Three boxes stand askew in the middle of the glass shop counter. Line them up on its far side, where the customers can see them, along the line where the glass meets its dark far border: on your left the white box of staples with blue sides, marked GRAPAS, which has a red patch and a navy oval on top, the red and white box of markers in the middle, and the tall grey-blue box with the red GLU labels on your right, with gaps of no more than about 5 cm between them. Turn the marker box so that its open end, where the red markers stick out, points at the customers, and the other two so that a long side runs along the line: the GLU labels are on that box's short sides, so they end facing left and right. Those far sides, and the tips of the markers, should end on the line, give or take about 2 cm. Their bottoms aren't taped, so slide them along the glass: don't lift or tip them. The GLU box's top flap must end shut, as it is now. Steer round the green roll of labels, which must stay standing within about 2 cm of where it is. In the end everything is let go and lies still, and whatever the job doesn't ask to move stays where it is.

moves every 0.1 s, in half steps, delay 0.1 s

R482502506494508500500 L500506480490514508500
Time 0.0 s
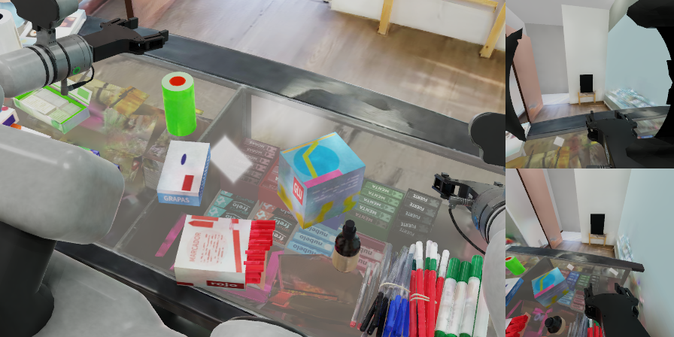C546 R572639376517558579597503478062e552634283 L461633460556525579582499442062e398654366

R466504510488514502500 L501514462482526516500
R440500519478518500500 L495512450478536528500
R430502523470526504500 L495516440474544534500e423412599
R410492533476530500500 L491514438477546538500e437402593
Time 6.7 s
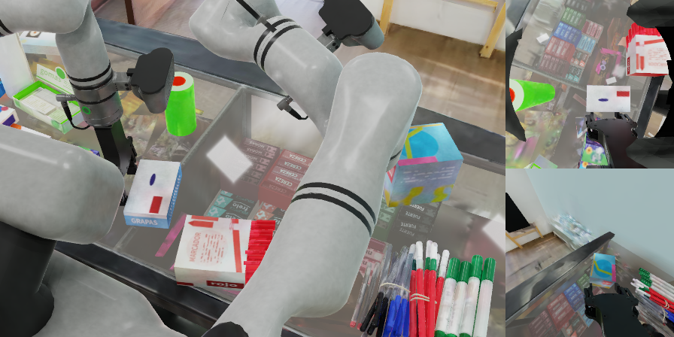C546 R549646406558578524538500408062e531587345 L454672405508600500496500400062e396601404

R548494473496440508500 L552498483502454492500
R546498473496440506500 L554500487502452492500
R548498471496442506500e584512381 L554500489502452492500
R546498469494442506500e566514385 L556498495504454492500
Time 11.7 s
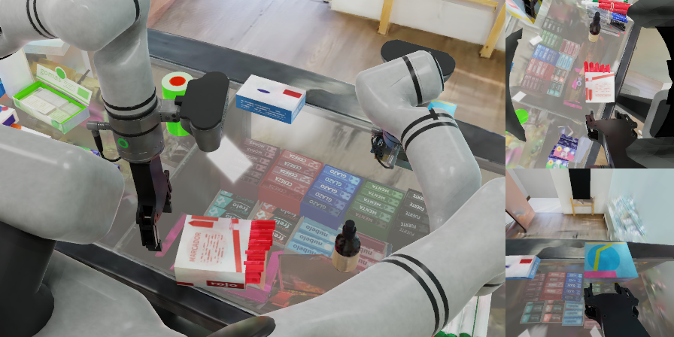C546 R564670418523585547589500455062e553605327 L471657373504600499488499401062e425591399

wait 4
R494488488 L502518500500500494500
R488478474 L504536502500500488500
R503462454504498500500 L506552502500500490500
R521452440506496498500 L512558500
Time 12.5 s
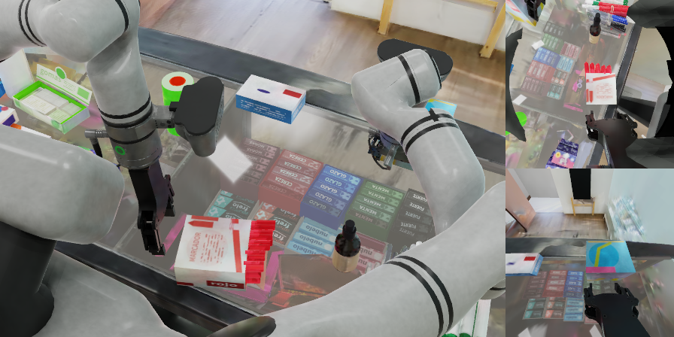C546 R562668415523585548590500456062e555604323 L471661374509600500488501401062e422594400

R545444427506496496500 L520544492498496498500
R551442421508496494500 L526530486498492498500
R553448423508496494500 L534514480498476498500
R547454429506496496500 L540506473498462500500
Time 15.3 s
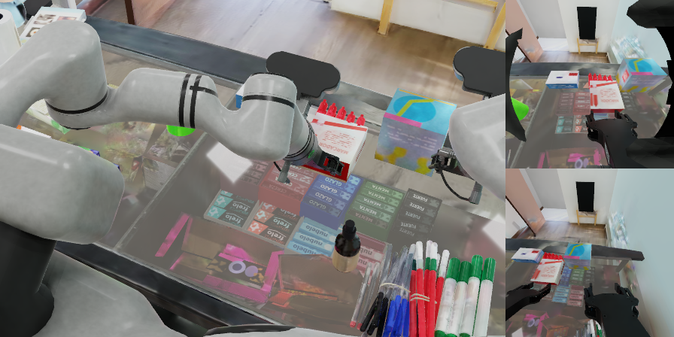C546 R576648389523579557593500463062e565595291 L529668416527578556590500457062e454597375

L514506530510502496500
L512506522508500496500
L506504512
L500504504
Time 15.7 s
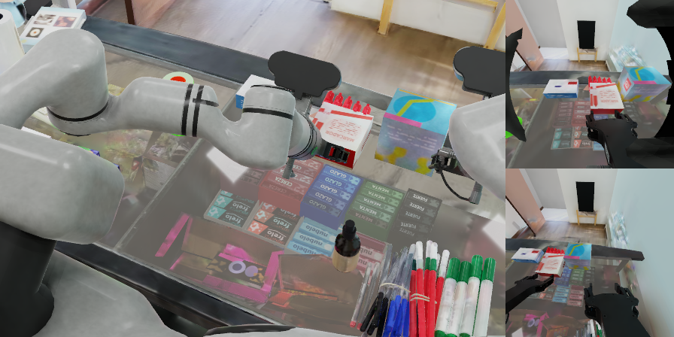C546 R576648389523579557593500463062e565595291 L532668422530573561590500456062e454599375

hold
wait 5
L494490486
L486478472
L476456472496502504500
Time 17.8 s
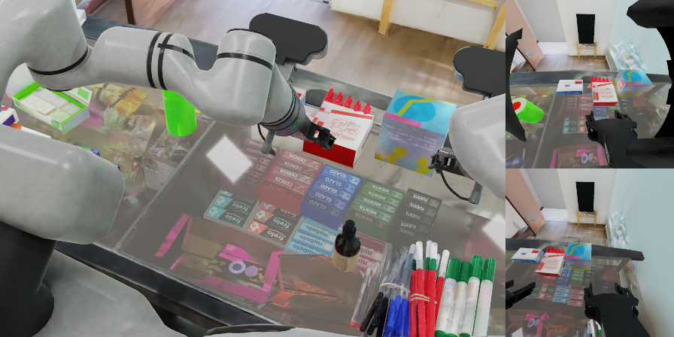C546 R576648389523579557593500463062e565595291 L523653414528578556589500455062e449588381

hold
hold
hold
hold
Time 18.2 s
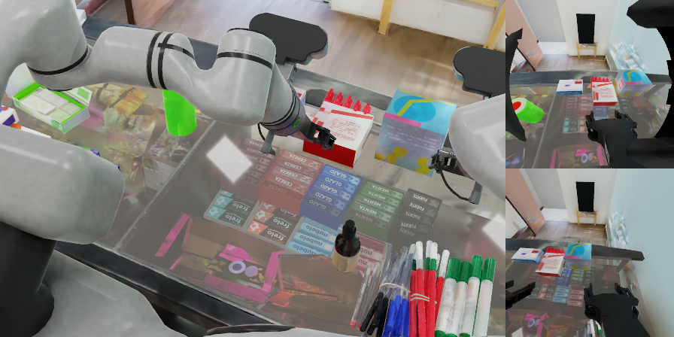C546 R576648389523579557593500463062e565595291 L523653414528578555589500455062e449588381

hold
hold
hold
hold
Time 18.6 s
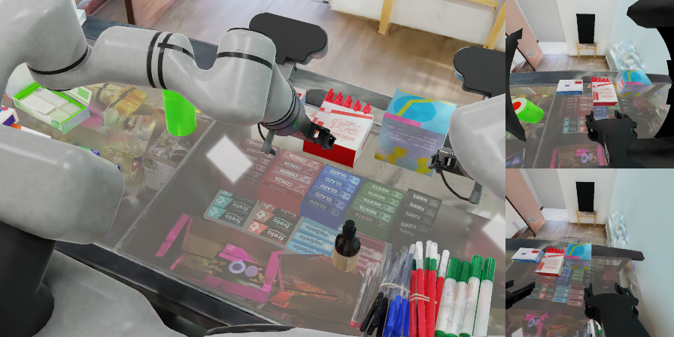C546 R576648389523579557593500463062e565595291 L523653414528578555589500455062e449588381

done
